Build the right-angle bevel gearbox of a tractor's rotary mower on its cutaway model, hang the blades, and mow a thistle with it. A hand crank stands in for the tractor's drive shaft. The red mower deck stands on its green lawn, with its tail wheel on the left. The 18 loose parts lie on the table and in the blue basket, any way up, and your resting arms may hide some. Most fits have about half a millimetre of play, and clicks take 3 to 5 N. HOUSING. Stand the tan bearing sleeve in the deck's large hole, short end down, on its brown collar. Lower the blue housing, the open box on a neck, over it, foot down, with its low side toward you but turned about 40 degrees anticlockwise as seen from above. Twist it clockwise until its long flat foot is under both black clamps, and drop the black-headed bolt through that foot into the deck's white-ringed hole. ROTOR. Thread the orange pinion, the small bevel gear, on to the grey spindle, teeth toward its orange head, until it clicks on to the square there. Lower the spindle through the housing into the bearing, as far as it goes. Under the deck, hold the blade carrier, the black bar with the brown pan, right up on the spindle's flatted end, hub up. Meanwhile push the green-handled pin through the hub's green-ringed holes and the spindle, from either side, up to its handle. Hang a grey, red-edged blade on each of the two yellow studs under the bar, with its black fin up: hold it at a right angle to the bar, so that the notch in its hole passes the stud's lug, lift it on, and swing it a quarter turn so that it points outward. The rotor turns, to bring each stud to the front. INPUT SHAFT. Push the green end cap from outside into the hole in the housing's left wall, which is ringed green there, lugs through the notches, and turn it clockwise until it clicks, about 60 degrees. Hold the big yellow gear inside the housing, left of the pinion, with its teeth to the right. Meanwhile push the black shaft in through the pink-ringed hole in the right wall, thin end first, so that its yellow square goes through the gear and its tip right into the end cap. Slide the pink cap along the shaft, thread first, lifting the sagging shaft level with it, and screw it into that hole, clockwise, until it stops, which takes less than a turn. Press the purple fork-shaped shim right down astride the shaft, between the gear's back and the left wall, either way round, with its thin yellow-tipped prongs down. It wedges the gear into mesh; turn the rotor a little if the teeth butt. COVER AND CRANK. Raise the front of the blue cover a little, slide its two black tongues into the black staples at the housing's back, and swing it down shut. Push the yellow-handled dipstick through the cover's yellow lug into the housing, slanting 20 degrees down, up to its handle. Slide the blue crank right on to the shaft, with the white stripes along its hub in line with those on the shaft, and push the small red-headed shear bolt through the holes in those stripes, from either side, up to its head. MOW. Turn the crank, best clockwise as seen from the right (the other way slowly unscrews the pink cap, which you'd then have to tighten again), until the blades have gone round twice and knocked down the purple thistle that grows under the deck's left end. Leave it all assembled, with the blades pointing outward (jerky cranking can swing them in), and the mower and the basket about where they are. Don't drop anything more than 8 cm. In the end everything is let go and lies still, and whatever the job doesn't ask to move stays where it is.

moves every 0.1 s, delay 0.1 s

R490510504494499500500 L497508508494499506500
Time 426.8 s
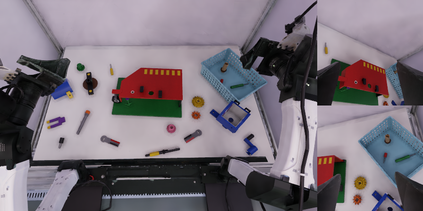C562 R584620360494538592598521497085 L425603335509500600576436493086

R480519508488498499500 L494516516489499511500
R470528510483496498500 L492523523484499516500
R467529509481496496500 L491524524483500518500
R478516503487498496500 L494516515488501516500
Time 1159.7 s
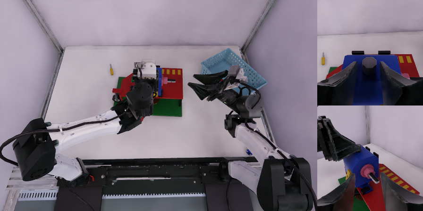C562 R531632346418471550552501586039 L490638360504500600600500496033

L489462508502505503493
L481456525502507508493
L480473538498504511495
L480495547492500514500
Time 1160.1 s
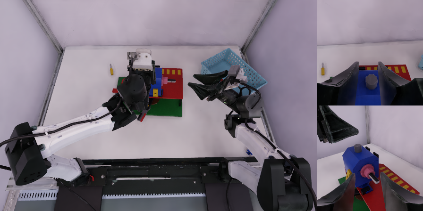C562 R531632346418471550552501586039 L485621365507493599600498493027

L491515544487499515500
L497532544482498516500
L494544546479495517500
L491546542479493515500
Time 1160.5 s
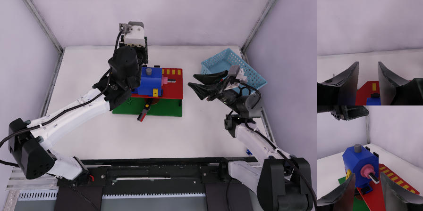C562 R531632346418471550552501586039 L481617378504500600600506496027

L485545540479491513500
L480544538479490511500
L477543537479489509500
L472546536479488508500
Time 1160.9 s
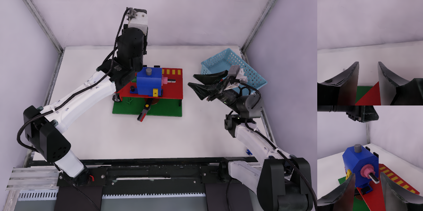C562 R531632346418471550552501586039 L476621390495513599599514504027

L470550534479488508500
L469553531478488507500
L468557528479489506500
L469559525480490505500
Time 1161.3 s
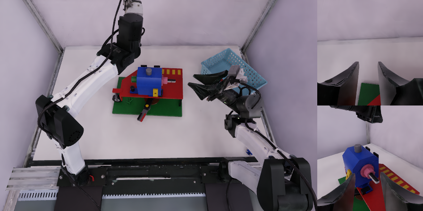C562 R531632346418471550552501586039 L467628401484526595597519512027

L469562522480491504500
L471562521482491503500
L472563520483492502500
L473564517484492501500
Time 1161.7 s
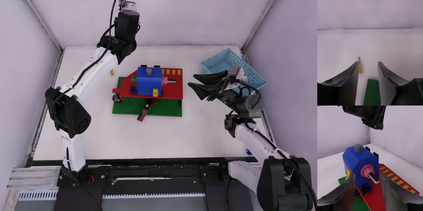C562 R531632346418471550552501586039 L459640408477538590596522515027

L480551511487494501500
L481550510488495500500
L481550510489495499500
L478554513489494499500
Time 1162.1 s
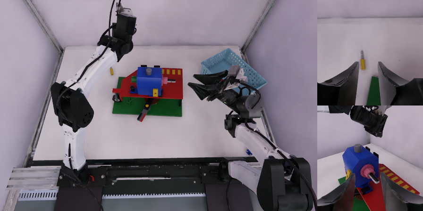C562 R531632346418471550552501586039 L454650411474546585596524516027

L474562514488493499500
L473566512487494498500
L474566510487494498500
L475565507487494497500
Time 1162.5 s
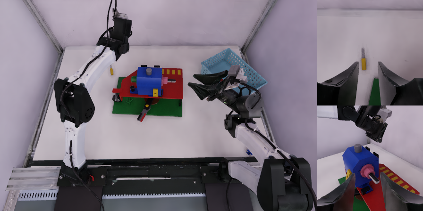C562 R531632346418471550552501586039 L447662416472552580596523518027

L475568505487494497500
L477565503488495497500
L477564501488495497500
L478562500489495497500
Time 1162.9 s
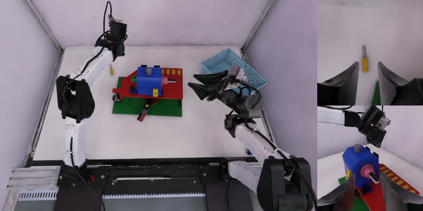C562 R531632346418471550552501586039 L441673418472559575596521519027

L481558499490495498500
L482557498490495498500
L484552496491495499500
L486547496492495499500
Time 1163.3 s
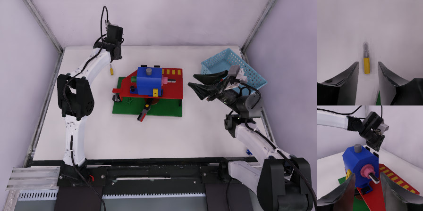C562 R531632346418471550552501586039 L437682419472564572596519520027

L486544495492495499500
L488539495493495499500
L488538494493495500500
L488538494493496500500
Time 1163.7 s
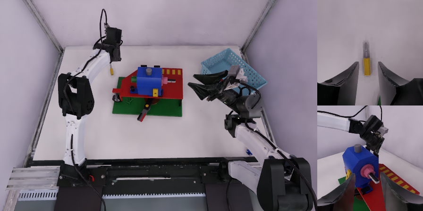C562 R531632346418471550552501586039 L436686419472566570596518521027

L487538494493496500500
L486539494493496500500
L486540493493495500500
L488538492493496500500
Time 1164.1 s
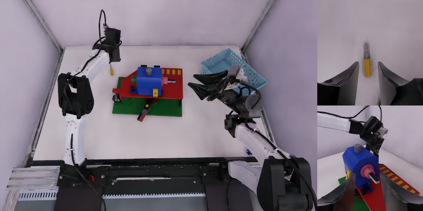C562 R531632346418471550552501586039 L435687420473566570596517521027

L490536492493496501500
L492533492493496501500
L492532493494496501500
L492531493494496501500
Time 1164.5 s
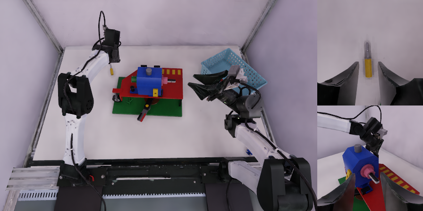C562 R531632346418471550552501586039 L434689420473567569596517521027

L491529493494496501500
L492527493494496501500
L492521494495497501500
L494510495497498501500
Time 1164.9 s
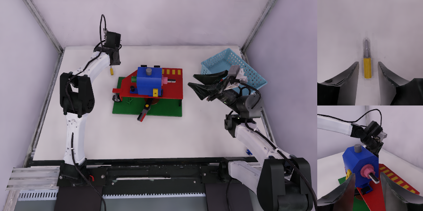C562 R531632346418471550552501586039 L433696419471570565596518523027

L496500496
L498495498
L499494499
L500494499
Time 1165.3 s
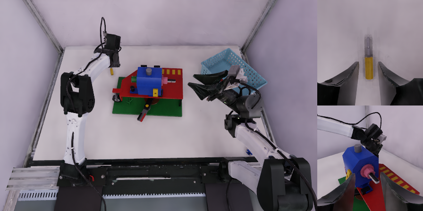C562 R531632346418471550552501586039 L432698418470571564595518524027

L500494499
L500494500
L501494501
L501494501
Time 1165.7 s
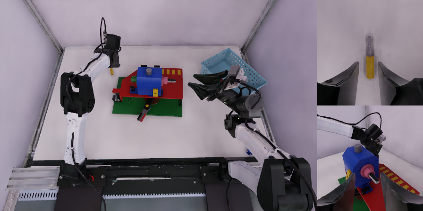C562 R531632346418471550552501586039 L432698417470571563595519524027

L501494501
L501494501
L501494501
L501494501
L501494501
L501494501
L501494501
L501494501
L499496509503501501500
L496499517504502502500
L495507518503502501500
L495512520503501501500
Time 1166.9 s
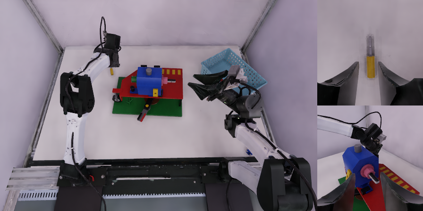C562 R531632346418471550552501586039 L432695418470570565595520523027

L494522517501499500500
L494532513
L495538509
L496536507
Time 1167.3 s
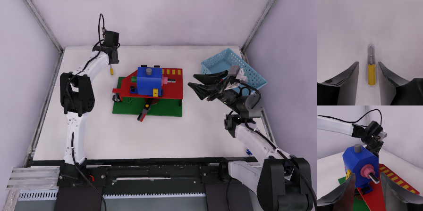C562 R531632346418471550552501586039 L431695421470568567595519524027

L496532508
L496531509
L496533509499499499500
L496532509
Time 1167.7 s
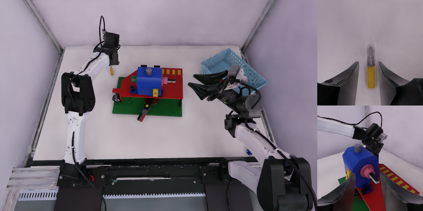C562 R531632346418471550552501586039 L430697422470568566595519524027

L497530507
L498527507
L498524507
L498524507
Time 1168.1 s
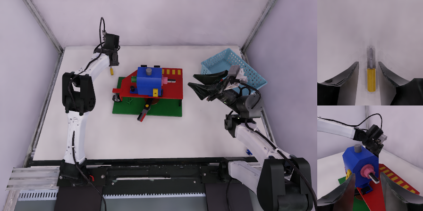C562 R531632346418471550552501586039 L430699422469568566595519524027

L499524506
L499523505
L499518502
L501508501
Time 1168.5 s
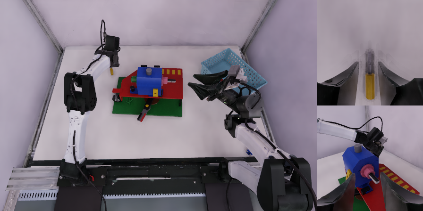C562 R531632346418471550552501586039 L429705423469570565595520525027

L502498502
L502496502
L501497501
L501498500
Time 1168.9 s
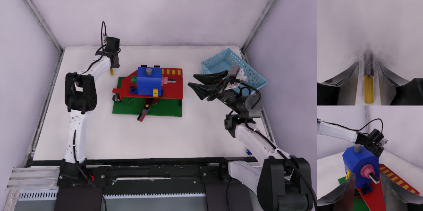C562 R531632346418471550552501586039 L429705424469569565595519524027

L500498499
L500498499
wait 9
L500499499499500500474
L500499499499500500474
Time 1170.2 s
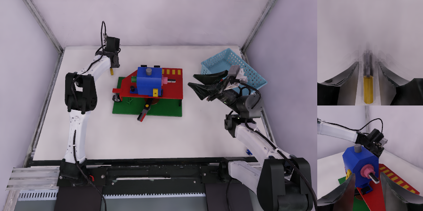C562 R531632346418471550552501586039 L429705424470569565595519524018

L500499499499500500483
hold
hold
hold
hold
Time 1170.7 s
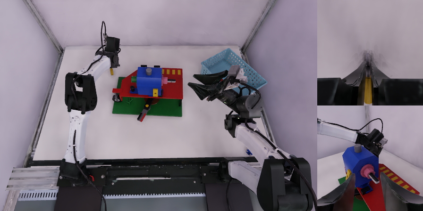C562 R531632346418471550552501586039 L429705424470570565595519524005

hold
hold
L500499502
L500499502
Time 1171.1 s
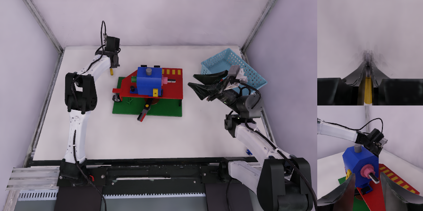C562 R531632346418471550552501586039 L429705423470570564595519524005

hold
hold
L500503500
L500503500
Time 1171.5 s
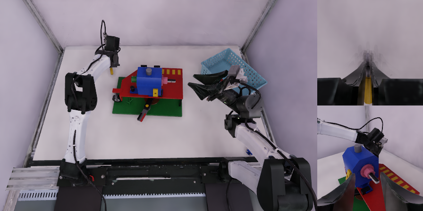C562 R531632346418471550552501586039 L430705424470570565595519524005

L500503500
L500503500
L500503500
L500503500
L500502500
L500502500
L500503500
L500502500
L500502500
L500502500
L500502500
L500502500
L500502500
L500502500
hold
L500502500
R492502498503501499500 L501487500501500500496
R484505497507503498500 L501471501502499499496
R478507496509504497500 L502459502503499498496
R472508493512507497491 L507451494502499495496
R469505491515510497491 L511450484501499492496
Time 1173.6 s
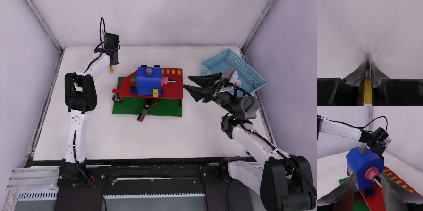C562 R523634343417469546550494586037 L430699426470569566595517526005

R469503490516511498493 L513453476499499491496
R472502488516513497500 L516442473502500489496
R476502488516515497500 L518435471504500487496
R476500484517516497500 L518436468504500486496
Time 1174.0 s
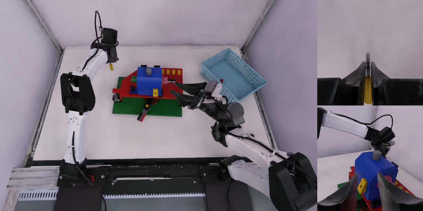C562 R511635336417465544552481583030 L432690421475571565596509528005

R479501480516516496500 L518439467504500485496
R483503479515517496500 L518445464503501485496
R488502479515517496500 L518451462502501485496
R494502480514517495500 L518454460501501485496
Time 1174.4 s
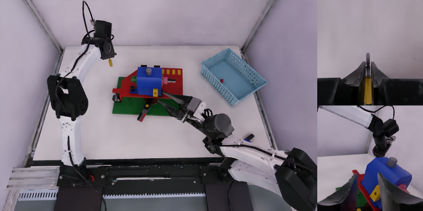C562 R500637326418463544556468576030 L435675414483571568595494529005

R498503481513517494500 L519454458501501484496
R501504481512516494500 L519456456501501484496
R500502486510514494500 L519458453500501484496
R499500492509513495500 L519459451500501484496
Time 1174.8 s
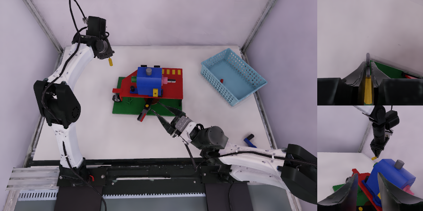C562 R496639317419464547559456567030 L438664405492571570593481531005

R498498497508512495500 L520461451500501484496
R495495503506509497500 L520465448499501484496
R493490508505506499500 L520467447499501483496
R492482511504504503500 L520470446499501483496
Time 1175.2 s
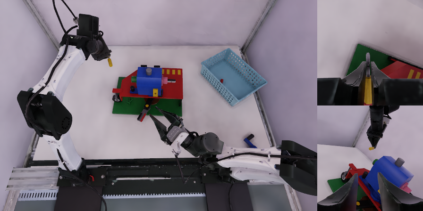C562 R494642317421468552560448561030 L441654394501571571589467532005

R494479508504502505500 L519472444498501483496
R497480505503501505500 L519474444498502484496
R501482503503501505500 L519475444498502484496
R501482502503501505500 L519480443497502484496
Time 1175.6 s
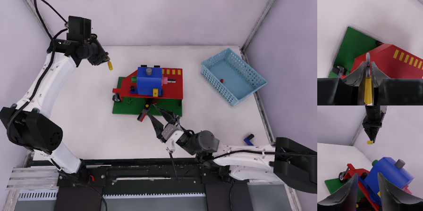C562 R492641318421468552561448560030 L444646381510570571582454533005

R501483501503501505500 L519482442496502484496
R501483501503501505500 L519485443495502484496
R501485501503501505500 L520488442494502484496
R501490501502500503500 L521491442493502484496
